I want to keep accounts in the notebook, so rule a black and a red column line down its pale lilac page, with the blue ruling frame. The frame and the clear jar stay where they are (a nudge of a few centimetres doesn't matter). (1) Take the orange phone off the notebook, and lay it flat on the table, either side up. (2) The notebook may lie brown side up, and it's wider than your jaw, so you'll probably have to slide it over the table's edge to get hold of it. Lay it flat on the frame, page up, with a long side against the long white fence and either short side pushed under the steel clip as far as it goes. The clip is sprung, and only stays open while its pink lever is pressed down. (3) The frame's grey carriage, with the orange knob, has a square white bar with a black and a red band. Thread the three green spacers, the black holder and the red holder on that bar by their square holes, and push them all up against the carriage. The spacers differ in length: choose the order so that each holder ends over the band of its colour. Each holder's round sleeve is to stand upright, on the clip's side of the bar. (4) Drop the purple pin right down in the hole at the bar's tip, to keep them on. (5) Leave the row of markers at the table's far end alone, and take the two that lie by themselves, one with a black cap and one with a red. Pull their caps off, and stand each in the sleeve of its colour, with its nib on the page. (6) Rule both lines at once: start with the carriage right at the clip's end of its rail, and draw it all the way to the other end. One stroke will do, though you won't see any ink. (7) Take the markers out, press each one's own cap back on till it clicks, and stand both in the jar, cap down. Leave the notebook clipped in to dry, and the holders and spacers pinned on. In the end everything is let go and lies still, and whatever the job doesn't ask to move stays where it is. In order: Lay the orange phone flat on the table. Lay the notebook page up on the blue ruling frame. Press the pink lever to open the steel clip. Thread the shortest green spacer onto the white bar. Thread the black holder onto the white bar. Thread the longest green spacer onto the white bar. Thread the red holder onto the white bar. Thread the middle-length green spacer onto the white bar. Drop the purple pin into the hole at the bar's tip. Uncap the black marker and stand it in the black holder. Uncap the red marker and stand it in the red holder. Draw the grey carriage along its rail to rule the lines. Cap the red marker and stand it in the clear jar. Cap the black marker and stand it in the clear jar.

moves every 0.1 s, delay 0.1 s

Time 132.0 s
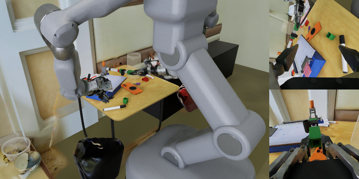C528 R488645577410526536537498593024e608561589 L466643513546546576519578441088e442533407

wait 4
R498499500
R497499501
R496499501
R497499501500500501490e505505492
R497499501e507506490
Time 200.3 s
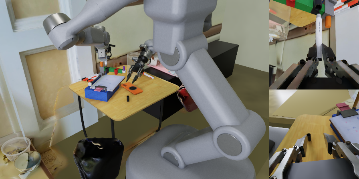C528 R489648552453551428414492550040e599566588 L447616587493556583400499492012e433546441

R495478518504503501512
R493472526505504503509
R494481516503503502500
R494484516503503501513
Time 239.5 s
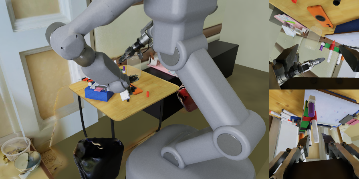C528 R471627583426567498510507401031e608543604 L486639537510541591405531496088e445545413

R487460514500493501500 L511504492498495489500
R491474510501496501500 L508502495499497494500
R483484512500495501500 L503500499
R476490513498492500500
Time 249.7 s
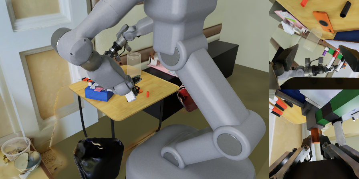C528 R436637589432564465546501411018e568549604 L490641534509542590410542490088e451547408

R509502525
R507502519
R507502516
R506501515
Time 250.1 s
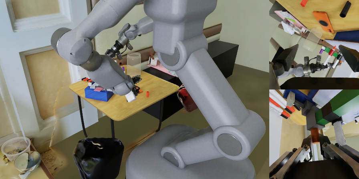C528 R438637595432564465546501411018e569548605 L490641534509542590410542490088e451547408

R506501515
R505502513
R505502511
R505501510
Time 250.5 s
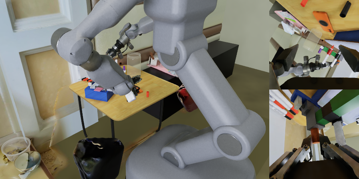C528 R439637599432564465546501411018e569547605 L490641534509542590410542490088e451547408

R505501511
R505501511
R504501508
R503502505
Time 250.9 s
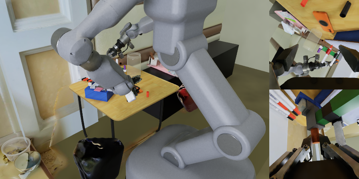C528 R440637601432564465546501411018e569547606 L490641534509542590410542490088e451548408

R503501504
R503501504
R503501504
R503501504
R503501504
R503501504
R503501504
R503502504
R503501504
R503501504
R503501504
R502501502500500499514 L504507495501499506500
R501501499500500499510 L508515490501498513500
R500501499500500500508 L514521485499498514500
L513521485499498514500
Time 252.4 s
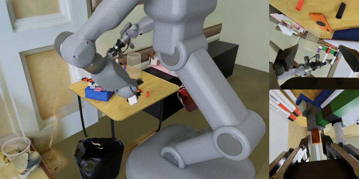C528 R440638602432565465546500411027e570546606 L492645531501542591404527489088e455552408

R504493501 L511520487500498515500
R509486503 L512520486500497515500e526519497
R511481506 L508513490500498508500e518512496
R510479505 L503507494
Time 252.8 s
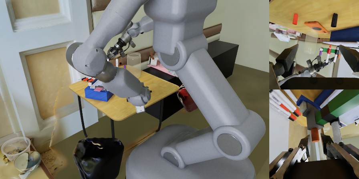C528 R443634603432565465546500411027e574544608 L497652527491541591401510486088e461557408

R510472501500501498500 L496501500
R511466498501501496500
R509460495501500496500
R514464491501501495500
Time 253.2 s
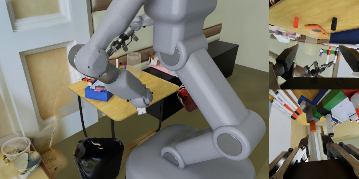C528 R448625604435568467544499410027e580539611 L496652527491541591401509486088e462558408

R519467488501501494500
R521469484501501493500
R523476483501502492507
R524482480501502492507
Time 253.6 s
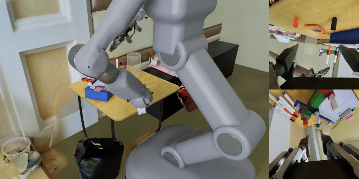C528 R457614600442576470541495409027e587532614 L496652527491541591401509486088e462558408

R524488480501501493506
R515490485501500496500
R510501490501501496500e499489504
R507509493501501495500e494489504
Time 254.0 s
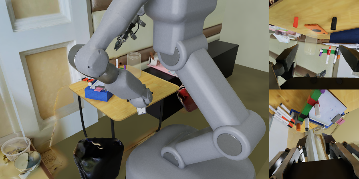C528 R465610594449581472538492408034e592529614 L496652527491540591401509486088e462558408

R508513494502500494500
R505509494501501496500
R503507494500501497500
R504507493e493489504
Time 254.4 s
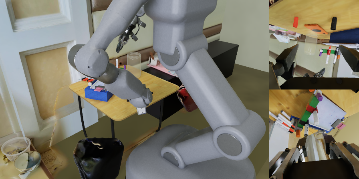C528 R468614593454585475535492407034e590526615 L496652527491540591401509486088e462558408

R503507494500500498500e492486505
R504507498502500497500
R503505496501500497500
R502504495
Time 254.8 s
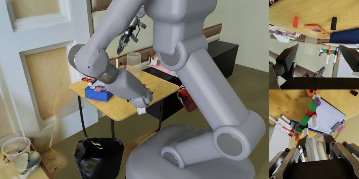C528 R469617592456587476534491406034e588523616 L496652527491540591401509486088e462558408

R500502496e494490503
R500500497e495490503
hold
hold
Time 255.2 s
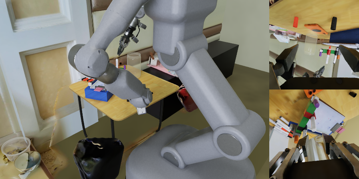C528 R470618591457587475534490406034e586522617 L496652527491540591401509486088e462558408

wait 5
R496510498500500499500
R494517497500500498500
R494520497499500497500
R497515500e482493502
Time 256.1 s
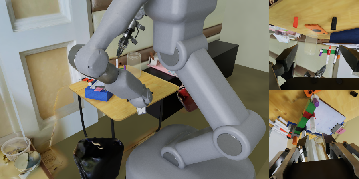C528 R468621590459588475535490407034e583522617 L496652527491540591401509486088e462558408

R497513501e485489503
R499511503
R499510501
R498508500
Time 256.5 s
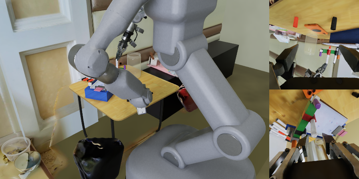C528 R466626589460588475534489407034e578520617 L496652527491540591401509486088e462558408

R499509500e489493501
R499509500e488491501
R500509503
R499505503501500499466
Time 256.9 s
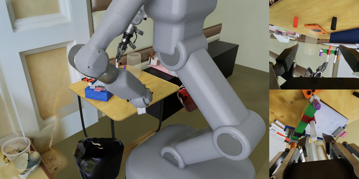C528 R466629589460588474534489407034e575519618 L496652527491540591401509486088e462558408

R499502502500500499466
R500501501500500500476
R500501501500500500488
R500501501500500500488
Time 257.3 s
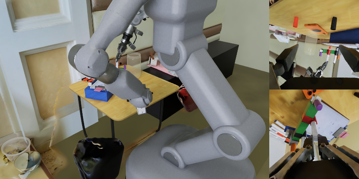C528 R466629589460588475535489407012e575518618 L496652527491540591401509486088e462558408

R501501501500500500488
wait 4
R500489502
R500477503
R500469504
R499468503e503475504
R498467504e501471504
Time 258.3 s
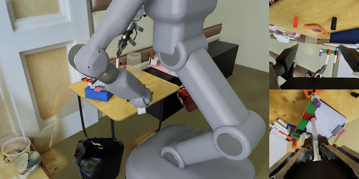C528 R467620590461588474534488407012e577514619 L496652527491540591401509486088e462558408

R498468504
R511478494502500500490
R522486482503500500490
R523492477e514484501
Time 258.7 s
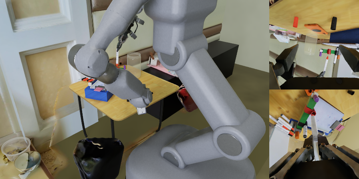C528 R470612589460589477533491406012e580506620 L496652527491540591401509486088e462558408

R523498477e510484501
R526504480502499500490
R528508477
R527509475501500500490
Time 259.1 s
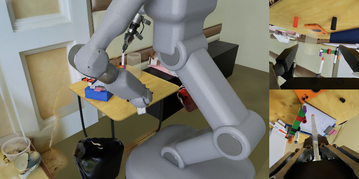C528 R480612581460589478534492406012e586503620 L496652527491540591401509486088e462558408

R528511476e509496500
R528511474e505493500
R528511478501499499490
R528512478
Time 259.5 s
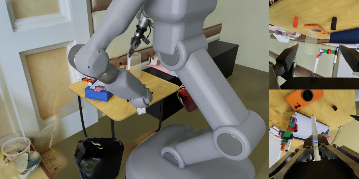C528 R488616574460589480533494406012e590503619 L496652527491540591401509486088e462558408

R527512476500499499490
R527514476501499499490
R526514476
R527515475e502505499
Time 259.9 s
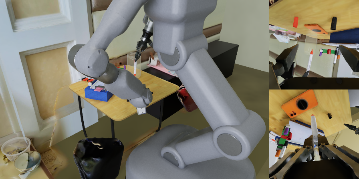C528 R499622565460590482534497406012e593506619 L496652527491540591401509486088e462558408

R527516477500500499490e500506500
R526517478
R524516477500499499490
R516511485
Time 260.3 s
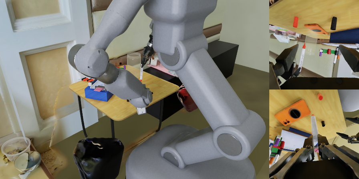C528 R508628558460590484534498406012e594509619 L496652527491540591401509486088e462558408

R512510488500500499490
R509511491
R510512489501499499490
R508510492
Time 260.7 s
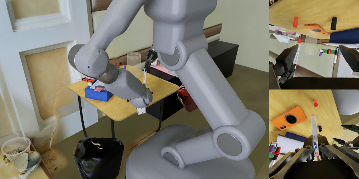C528 R512631555460591484534499406012e593511618 L496652527491540591401509486088e462558408

R506507493
R505506495
R505506496
R504507496
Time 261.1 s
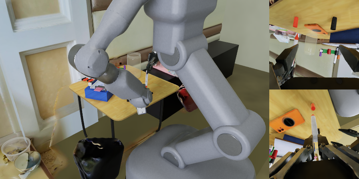C528 R514634552461591485534499406012e592514618 L496652527491540591401509486088e462558408

R504507496501500500490
R503505497
R503503498
hold
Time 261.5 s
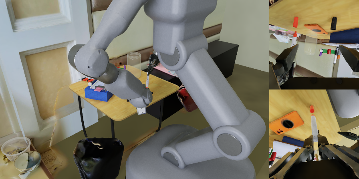C528 R516636552461591485534500406012e592515618 L496652527491540591401509486088e462558408

hold
hold
R500503500501500498490
R499505500501500496490
R497505500502500496490
